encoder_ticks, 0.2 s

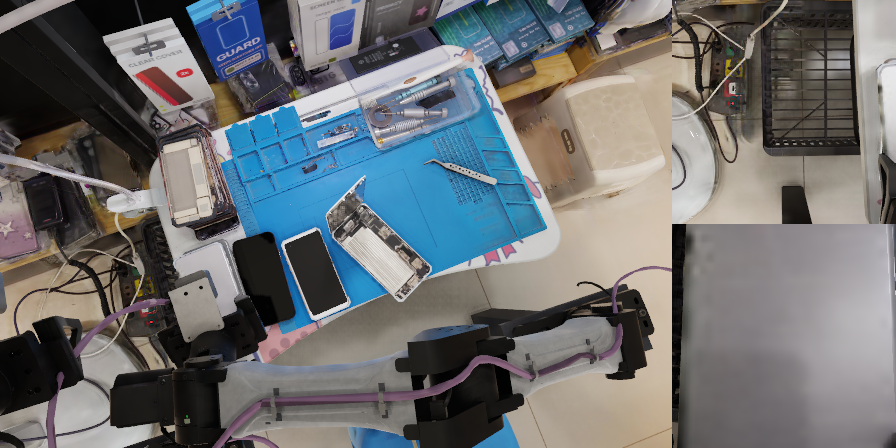R joints 79 149 130 -61 30 71, 189 198 47, 52 5 -85, 8 -100 -1, 78. L joints 12 60 66 -76 4 11, 208 340 240, 36 -1 -93, -1 -100 0, 77. Camera 156 23 745, 15 -5 -99, -30 -95 0
2942,3746,3531,1351,2392,2860,78,2180,2728,2804,1185,2098,2173,77

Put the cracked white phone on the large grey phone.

2939,3763,3530,1351,2424,2871,63,2180,2728,2804,1185,2098,2173,76
